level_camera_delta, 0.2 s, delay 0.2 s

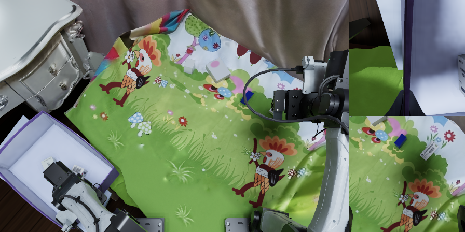R 286 600 305, -1 87 49, 100 1 -1, 98. L -269 900 128, -9 99 7, -80 -11 59, 3. Camera 928, -1 91 42, 100 1 0

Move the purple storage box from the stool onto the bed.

R500500500 L497496502501501501497
